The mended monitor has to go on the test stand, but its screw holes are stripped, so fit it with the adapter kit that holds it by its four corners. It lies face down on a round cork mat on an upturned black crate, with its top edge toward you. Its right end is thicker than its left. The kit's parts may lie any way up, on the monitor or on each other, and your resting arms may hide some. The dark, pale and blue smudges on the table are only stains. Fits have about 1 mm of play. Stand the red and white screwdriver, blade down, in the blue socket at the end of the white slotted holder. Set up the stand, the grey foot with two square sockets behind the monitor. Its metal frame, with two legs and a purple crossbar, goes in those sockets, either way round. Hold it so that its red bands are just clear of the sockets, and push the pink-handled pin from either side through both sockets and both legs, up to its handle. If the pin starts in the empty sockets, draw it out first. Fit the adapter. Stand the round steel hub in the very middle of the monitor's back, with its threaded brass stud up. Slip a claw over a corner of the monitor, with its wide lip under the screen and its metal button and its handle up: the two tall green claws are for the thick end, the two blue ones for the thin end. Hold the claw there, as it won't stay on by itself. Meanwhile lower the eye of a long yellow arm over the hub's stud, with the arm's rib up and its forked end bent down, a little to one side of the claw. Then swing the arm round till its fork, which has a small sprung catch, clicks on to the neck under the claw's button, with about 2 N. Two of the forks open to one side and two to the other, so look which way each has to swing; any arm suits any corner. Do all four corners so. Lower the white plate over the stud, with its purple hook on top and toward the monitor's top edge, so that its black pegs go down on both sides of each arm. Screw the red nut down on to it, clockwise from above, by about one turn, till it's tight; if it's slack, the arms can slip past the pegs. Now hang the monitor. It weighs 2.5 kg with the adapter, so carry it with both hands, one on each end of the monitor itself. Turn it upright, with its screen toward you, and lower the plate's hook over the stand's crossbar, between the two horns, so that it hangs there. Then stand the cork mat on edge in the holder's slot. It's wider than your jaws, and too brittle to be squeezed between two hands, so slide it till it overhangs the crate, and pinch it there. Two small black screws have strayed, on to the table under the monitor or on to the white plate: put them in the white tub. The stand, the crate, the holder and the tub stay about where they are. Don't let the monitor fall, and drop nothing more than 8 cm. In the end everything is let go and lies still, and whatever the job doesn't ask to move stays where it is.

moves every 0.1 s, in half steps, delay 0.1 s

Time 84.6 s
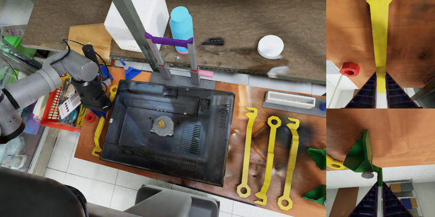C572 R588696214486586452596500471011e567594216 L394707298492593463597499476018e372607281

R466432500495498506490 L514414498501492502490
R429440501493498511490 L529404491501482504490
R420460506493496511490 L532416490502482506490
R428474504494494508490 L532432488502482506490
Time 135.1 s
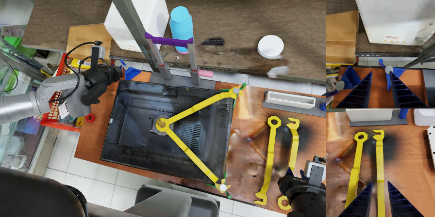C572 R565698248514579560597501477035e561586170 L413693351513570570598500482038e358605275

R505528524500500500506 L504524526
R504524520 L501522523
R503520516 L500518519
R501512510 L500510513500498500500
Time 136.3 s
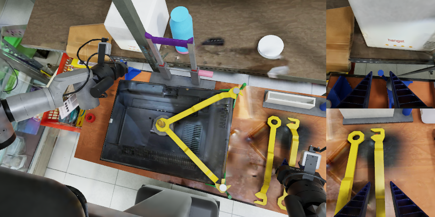C572 R567707255514579559597500476043e561595176 L414701359512570570599500483038e366610277

hold
hold
hold
R498500501501500502460 L500500500500500500463
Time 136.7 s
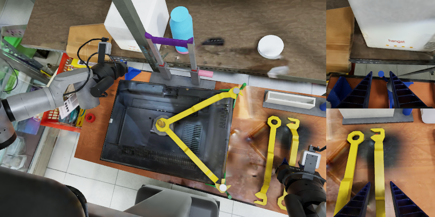C572 R567707256514579559597500476043e561595176 L414701360512570570599500483038e366611277

R498500501501500502460 L500500500500500500463
R502500499500500500472 L500500500500500500477
R502500499500500500483 L500500500500500500491
R502500499500500500483 L500500500500500500491
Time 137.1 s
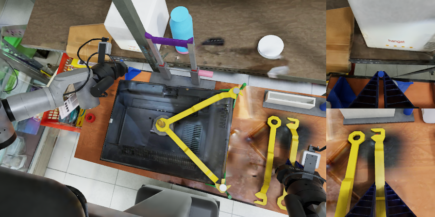C572 R567707256513579560597501477018e562594176 L414701360512570570599500483011e366610277

R502500499500500500483 L500500500500500500491
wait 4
R500470500 L500480500
R500442500 L500458500
R474426517500492500490 L491440497
R451424526498488501490 L480436489500502500491
R439436534498486501490 L468456485500504500491
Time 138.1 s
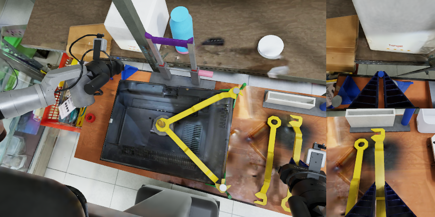C572 R565696257513580559598500479018e565585178 L412693359512570570599500483011e361605277

R439452532497484499490 L465478482
R439458532498484501490 L459494477500504500491
R460476521500490500490 L477496486
R460476521500490500490 L496498487
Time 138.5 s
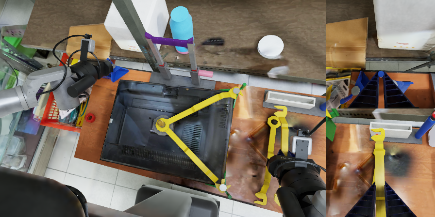C572 R555686263508581559599499488018e568577185 L405688355513570570598501481011e353600275

R450466526498486501490 L507496481
R440456536498484501490 L499498477
R462474520498490501490 L500498485e490506487
R460474521500490500490 L500500494e493508492
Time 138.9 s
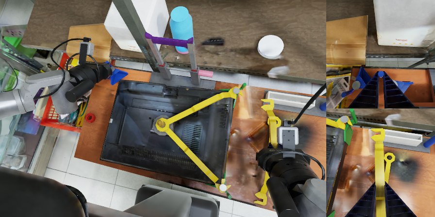C572 R547680268504582558600498496018e570574190 L405688352514570570598501480011e351599273

R451466526497486499490e503502518
R439456534498484501490
R463472524500492500490
R461472523500490500490
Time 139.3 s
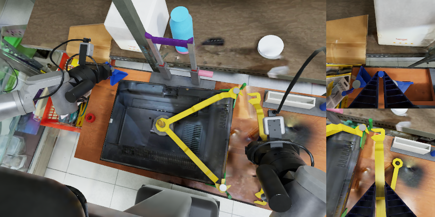C572 R538674272500583556600497504018e570574193 L405688352514570570598500480011e351600272

R449466524497486499490
R440456536500484500490
R460474521501490502490
R463472522500490500490
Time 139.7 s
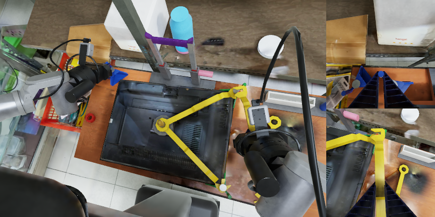C572 R530668277496584555599497512018e571577198 L405688352514570570598500481011e351600272

R451466524497486499490
R440456536500484500490
R462474520500490500490
R458476521500490500490
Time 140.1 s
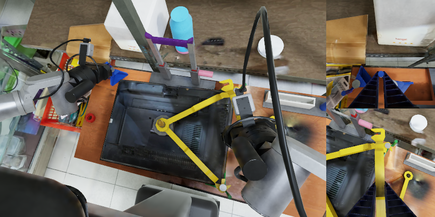C572 R522661282493585553598496520018e570582205 L405688352514570570598500481011e351600272

R445474524496488499490
R435466535497484499490
R463478522500490500490
R460486521497492499490
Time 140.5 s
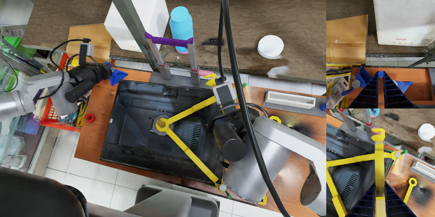C572 R512656287489586550596496528018e568589215 L405688352514570570598500481011e351600272

R443488526493490498490
R429482535494486500490
R460490521496490499490
R460496519496492499490
